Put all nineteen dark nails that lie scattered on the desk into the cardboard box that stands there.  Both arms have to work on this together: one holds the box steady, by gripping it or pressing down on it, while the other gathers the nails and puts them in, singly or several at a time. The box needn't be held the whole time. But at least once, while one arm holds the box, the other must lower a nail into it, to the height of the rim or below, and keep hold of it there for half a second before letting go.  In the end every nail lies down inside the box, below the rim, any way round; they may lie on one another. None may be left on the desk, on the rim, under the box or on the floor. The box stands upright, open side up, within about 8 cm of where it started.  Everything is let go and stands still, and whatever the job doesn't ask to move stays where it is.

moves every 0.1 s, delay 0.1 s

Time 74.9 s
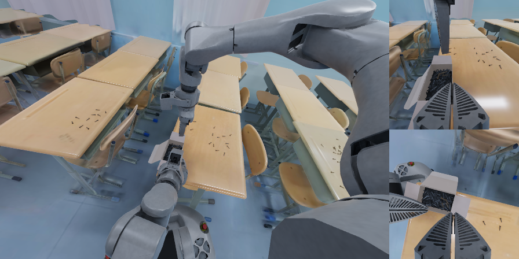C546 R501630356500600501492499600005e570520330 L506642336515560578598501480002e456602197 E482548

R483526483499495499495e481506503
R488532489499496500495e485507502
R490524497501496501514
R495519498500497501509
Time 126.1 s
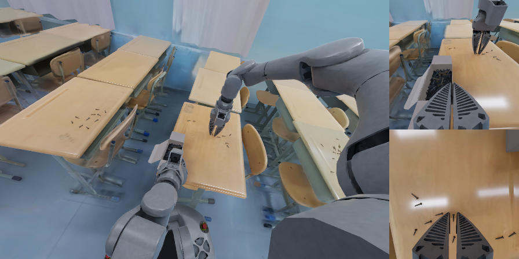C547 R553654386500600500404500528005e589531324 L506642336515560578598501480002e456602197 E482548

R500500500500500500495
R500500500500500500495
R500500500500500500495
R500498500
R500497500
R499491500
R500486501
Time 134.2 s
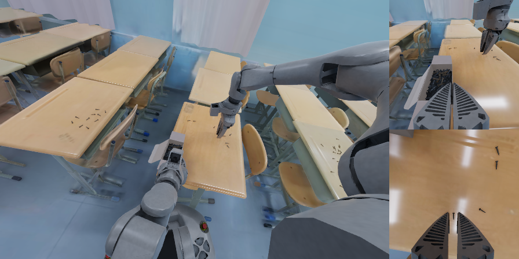C547 R560652382500600500499500600021e598530318 L506642336515560578598501480002e456602197 E482548

R498504501
R498504500
R499503500
R499502501
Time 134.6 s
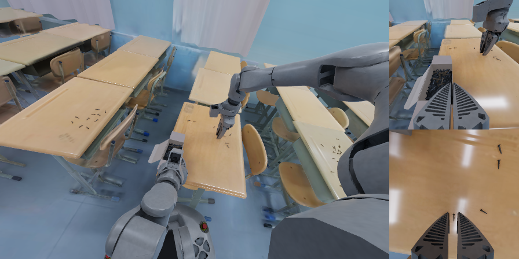C547 R560654382500600500499500600021e598530318 L506642336515560578598501480002e456602197 E482548

hold
R498500501501501500496
hold
hold
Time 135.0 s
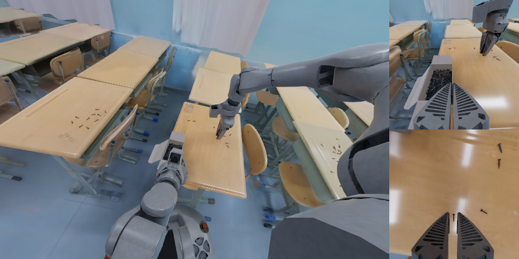C547 R560654382500600500500500600018e598531318 L506642336515560578598501480002e456602197 E482548

R499499502
R499499502
R499499502
R499499502500500501482
R499499502500500501482
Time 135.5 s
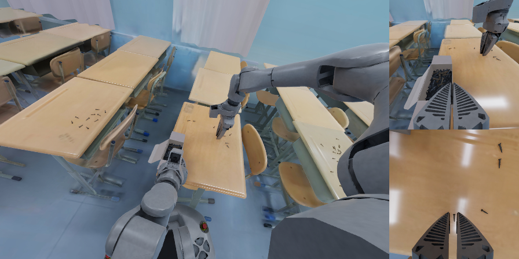C547 R560654382500600500500500600005e598531318 L506642336515560578598501480002e456602197 E482548

R500500501500500500495
R500500500500500500495
R500500500500500500495
R500498500
R500497500
R500491500
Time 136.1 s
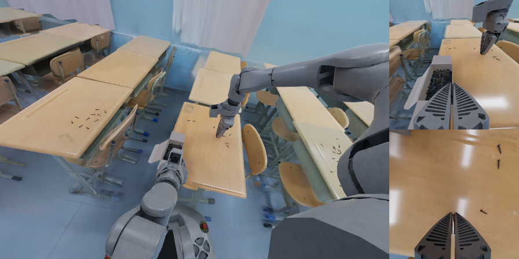C547 R559654382500600500500500600005e598530318 L506642336515560578598501480002e456602197 E482548

R501487500
R502490501
R503491501
R503488500
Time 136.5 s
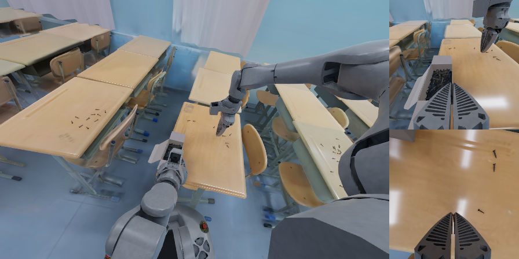C547 R559649382499600500500500600005e598528318 L506642336515560578598501480002e456602197 E482548

R503490501
R503495501
R503499500
R503500500
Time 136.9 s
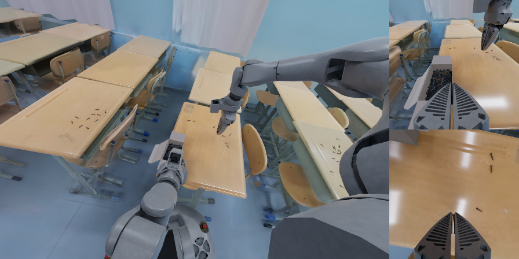C547 R559647383499600500500500600005e599527318 L506642336515560578598501480002e456602197 E482548

R503501500
R503501500
R502500500
hold
hold
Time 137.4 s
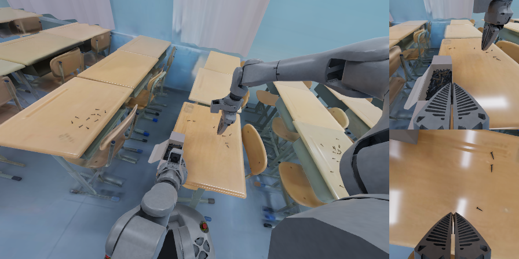C547 R559647383500600500500500600005e599527318 L506642336515560578598501480002e456602197 E482548

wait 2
R495498497500496500495
R490495494500492500495
R473488486500488501495
R462482480500485501495
R451476473500482500495
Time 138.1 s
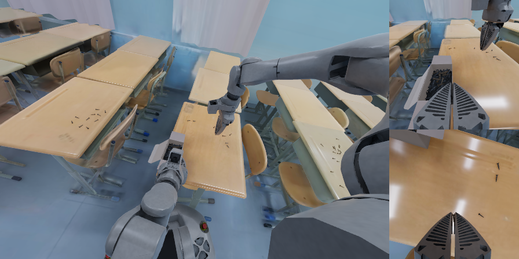C547 R551643378500600500485500599005e598523318 L506642336515560578598501480002e456602197 E482548

R445473470500481500495
R440478468500480500495
R438483468501479500495e479495513
R438492465500478500495e474501514
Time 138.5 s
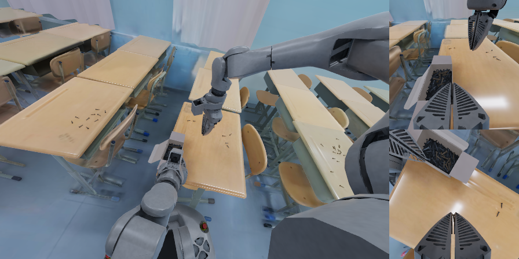C547 R528633366500600501458499591005e591518322 L506642336515560578598501480002e456602197 E482548

R441502460499478500495
R448505465499479500495
R453505471499479500495
R465513478499481500495
